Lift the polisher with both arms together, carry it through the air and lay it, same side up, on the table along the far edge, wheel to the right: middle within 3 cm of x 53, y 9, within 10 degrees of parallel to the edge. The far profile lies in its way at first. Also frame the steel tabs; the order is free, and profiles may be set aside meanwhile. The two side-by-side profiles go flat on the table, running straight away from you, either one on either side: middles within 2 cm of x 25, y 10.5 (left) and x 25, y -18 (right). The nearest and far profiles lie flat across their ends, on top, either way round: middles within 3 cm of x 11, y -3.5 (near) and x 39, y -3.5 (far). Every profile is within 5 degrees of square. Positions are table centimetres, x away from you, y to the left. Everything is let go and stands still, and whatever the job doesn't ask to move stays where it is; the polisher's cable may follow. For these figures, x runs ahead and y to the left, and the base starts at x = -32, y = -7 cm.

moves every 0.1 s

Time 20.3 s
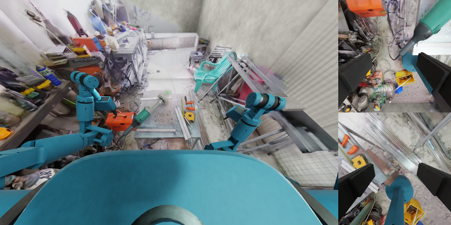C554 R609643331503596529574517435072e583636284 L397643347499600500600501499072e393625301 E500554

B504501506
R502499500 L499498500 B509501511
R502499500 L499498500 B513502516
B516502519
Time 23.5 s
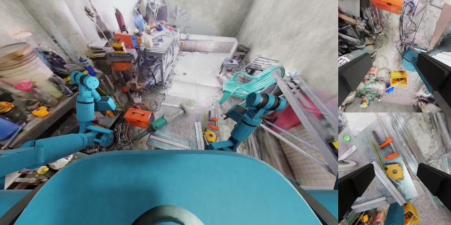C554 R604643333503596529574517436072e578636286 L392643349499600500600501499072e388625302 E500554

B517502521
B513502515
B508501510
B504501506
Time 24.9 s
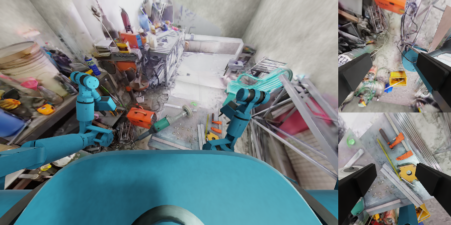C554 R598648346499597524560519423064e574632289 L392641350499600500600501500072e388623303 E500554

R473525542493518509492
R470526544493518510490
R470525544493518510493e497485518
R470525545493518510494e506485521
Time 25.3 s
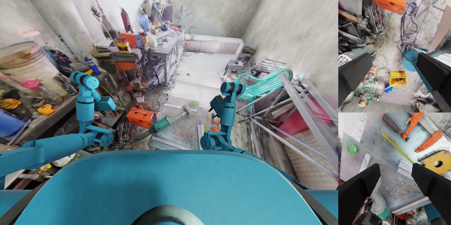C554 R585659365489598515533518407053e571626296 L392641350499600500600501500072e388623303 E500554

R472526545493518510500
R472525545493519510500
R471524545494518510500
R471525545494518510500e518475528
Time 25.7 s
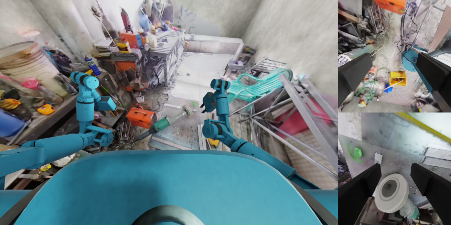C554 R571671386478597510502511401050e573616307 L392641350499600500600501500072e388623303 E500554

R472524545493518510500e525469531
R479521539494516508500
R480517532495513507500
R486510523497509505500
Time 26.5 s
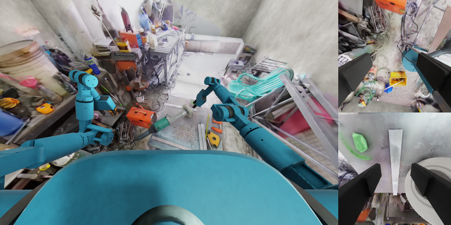C554 R562677403466594509475500403050e587596322 L394639350499600500600501499072e390621304 E500554

L500497500
Re497504499 L500497500
Re496505498
Re497505498
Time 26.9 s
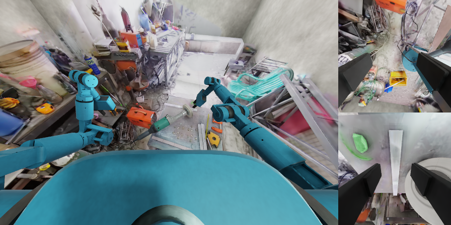C554 R562677403467594509475500403050e588596322 L393638349499600500600501499072e390621304 E500554

Re497505498
R503510499
R505519499
R507523498
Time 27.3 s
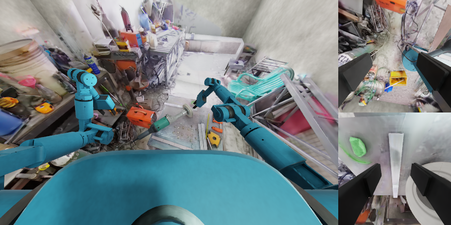C554 R565688402467594509475501403050e590603321 L395644348499600500600501499072e392628305 E500554

R507527498e504505500 L500502501e500503502
R504521498e502511500 Le502504507
R506518501 Le503501504
R497508500 L501496500
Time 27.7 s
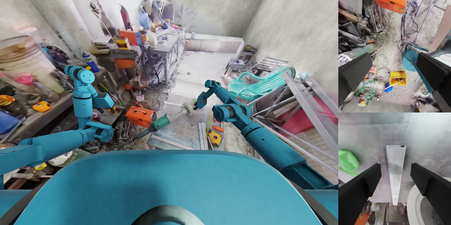C554 R569691402467594509476500403050e594602322 L398639348499600500600501500072e395624307 E500554

R500504500e500495500 L500497501e501496499
Re500491500 L499495499e501493498
R505502500 L500495499e501494497
R499501501e499493499 L501497500e500494496
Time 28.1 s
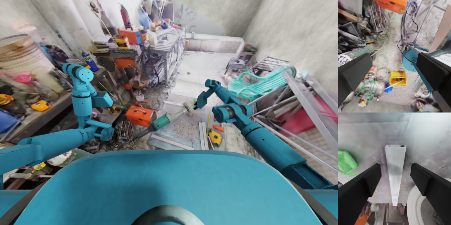C554 R562683403467594508476500403050e587595323 L390631348499600500600501500072e388617308 E500554

Re499491499 L500497500e499493494
Re499488499 L499498500e499493493
Re500486500 Le499493493
Re500485500 Le499493492
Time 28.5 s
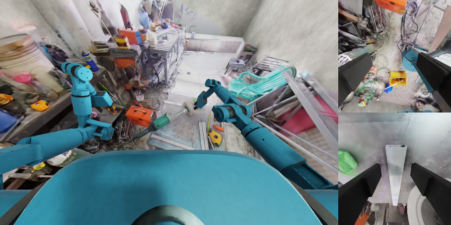C554 R561682403467594508476500403050e587595323 L390630348499600500600501500072e388616308 E500554

Re500486500 Le499494492
Re500485500 Le499494492
Re500506497
R500501500e500505498
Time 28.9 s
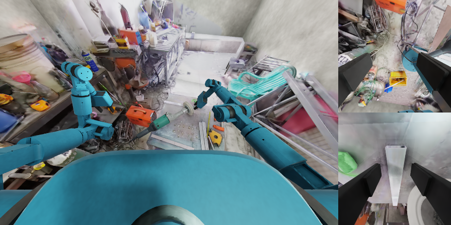C554 R562683403467594508476500403050e587596323 L390630349499600500600501500072e388616308 E500554

R500502500e500504498
R498502500
R501503500
R501503500
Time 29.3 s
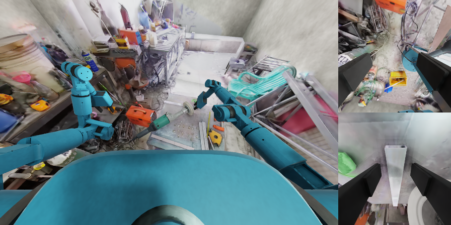C554 R561683403466594508476500403050e587596323 L390630348499600500600501500072e388616308 E500554

R501503500
R501503500
R501502500
R501502500
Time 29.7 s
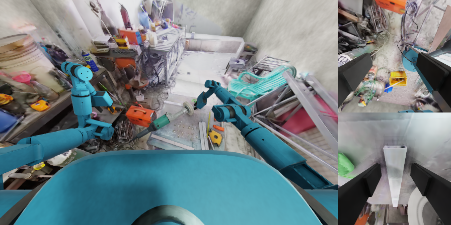C554 R561684403466594509476500403050e587596323 L390630348499600500600501500072e388616308 E500554

R500503500
R500503500
R501503501
R500500500
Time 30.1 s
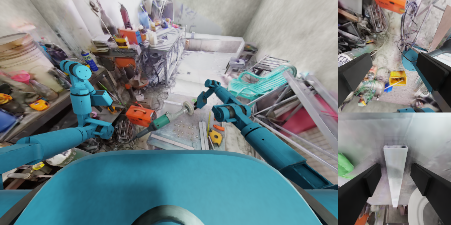C554 R561683403466594508476500403050e587596323 L391628348499600500600501500072e388615309 E500554

R500500500
hold
L500497500
L500497500
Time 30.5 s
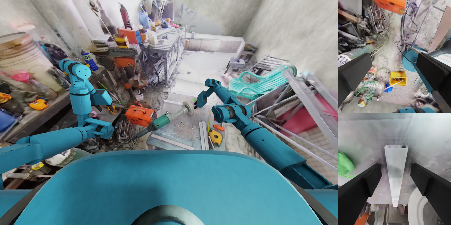C554 R563686402467594509475500403050e588600321 L393631349499600500600501499072e390618310 E500554

hold
R500500500500500500460
R500500500500500500460
R500500500500500500462
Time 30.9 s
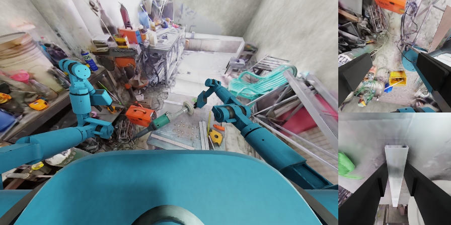C554 R563686402467594509475500403026e588600321 L393631349499600500600501499072e390618310 E500554

R500500500500500500474
R501500500500500500474
R501500500500500500474
R500494501
R500487502500500501490
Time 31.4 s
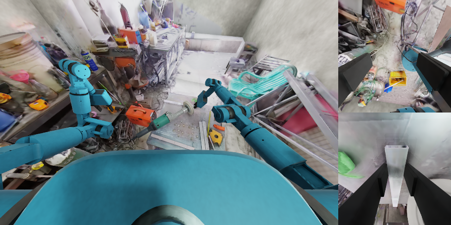C554 R563684401466594508475499403026e588600321 L392631349499600500600501499072e390618310 E500554

R501485503
R501485503501500501490
R501492501
R501498501
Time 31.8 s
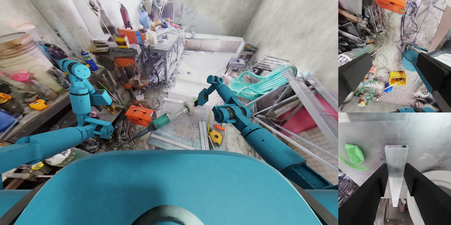C554 R564679402465593509475500403026e589601320 L392631349499600500600501499072e390618310 E500554

hold
hold
hold
R503499495500505501490
R505498490500510501490
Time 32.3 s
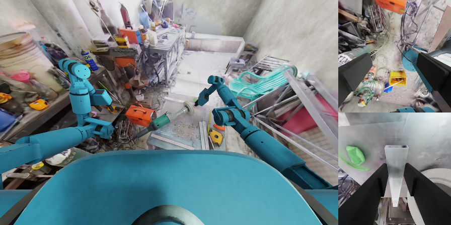C554 R564678401465593511469500405026e589607316 L392631349499600500600501499072e390618310 E500554

R510497480500519500490
R515496472500527500490
R517497459501532501490
R519496451501536501490e492555441
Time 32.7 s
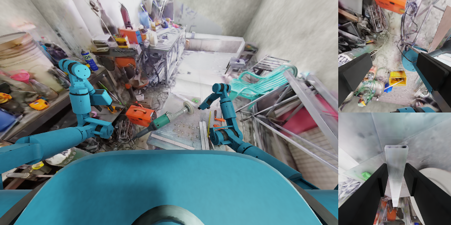C554 R572675387473593525431499428026e586629298 L392631349499600500600501499072e390618310 E500554

R518498442501534501490e491548439
R517499438501530500490
R514501435500526500490
R511504434499522501490
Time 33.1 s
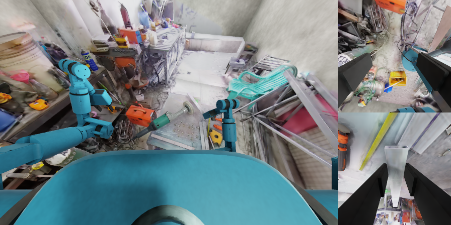C554 R580674361487593535406500465026e580645273 L392631349499600500600501499072e390618310 E500554

R510503436500521501490e494521443
R510503435500520500490e498518441
R511503434499519499490
R511502435500520500490
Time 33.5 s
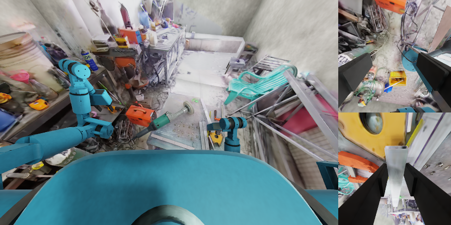C554 R585674333499593538400500497026e575651248 L392631349499600500600501499072e390618310 E500554

R510503436500519501490e493505438
R510504435499519501490e497501437
R509503447499516500490
R507504455499513500490
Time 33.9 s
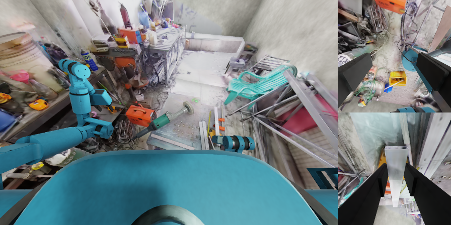C554 R590675309509593537403500524026e568650224 L393631349500600500600500499072e390618310 E500554

R501508470500509501490
R501510479499503501490
R501511491e520500482
R501512497e528505488 L501503500
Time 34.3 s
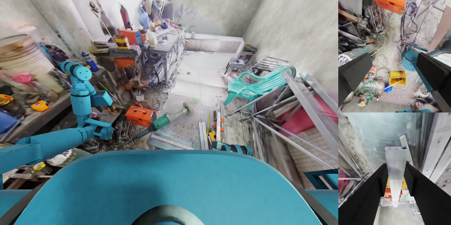C554 R589678305510593536404499529026e568644213 L391629349499600500600501501072e388616309 E500554

R502507499500500499521 L501504500
R501502499500500499521 L500503500
R500499500500500500515e516503500
Re516503501
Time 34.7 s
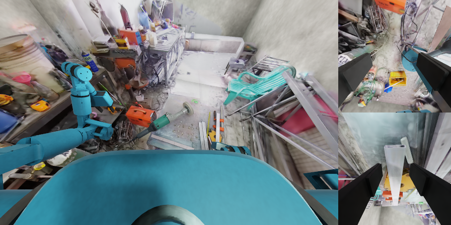C554 R589680304510593536404499530046e573645212 L391630349500600500600500501072e388616308 E500554

hold
hold
hold
hold
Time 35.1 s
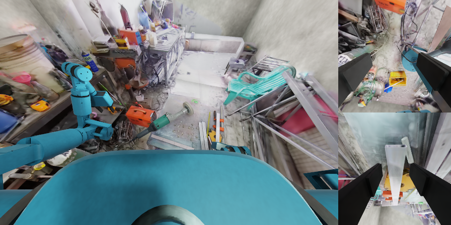C554 R589680304510593536404499529046e574645212 L391630349500600500600500501072e388616308 E500554

hold
R501494504 L506503498501503501500
R502487507 L511506496502505503500
R497480516501494498500e495504527 L521513491503509506495
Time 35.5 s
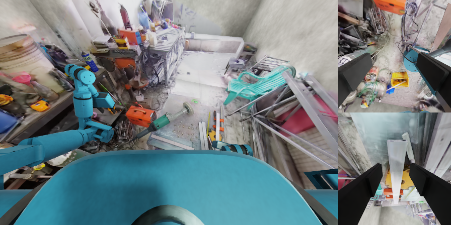C554 R590676306510593536404500527046e574646216 L394632347496600503600505495071e389619306 E500554

R492476523502489496500e483501533 L530518487504514508495
R479482528503479492507 L540524483505519510493
R467489533504469489507 L545528481506521512494
R465492533505466488507e540509522 L547529479506521513492e550533464
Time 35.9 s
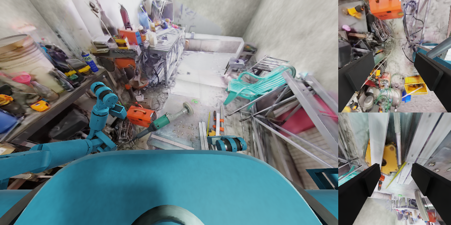C554 R579669319507589544401512491054e575648227 L410642341481597515592523469063e398629297 E500554

R466493532505466488505e544508528 L550529479506521512494
R468493532504466487506 L551529478505521511500
R467492533505466487505 L548529478506522512500
R467492533505466487506 L547528479506522513500
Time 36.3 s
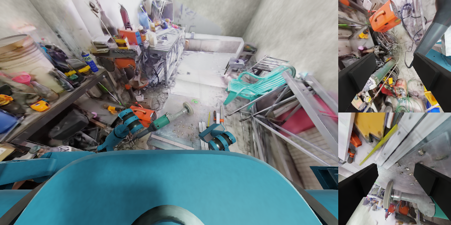C554 R563666333497585552424532444063e588650241 L433654333472590532572542445059e410640282 E500554

R467492532505467487500 L547528479506521513500
R467491532505467488500 L540524483505518511500e541524435
R466491533504466488500 L535523482504514508500e540520429
R467491534505467487500 L524516485502509505500
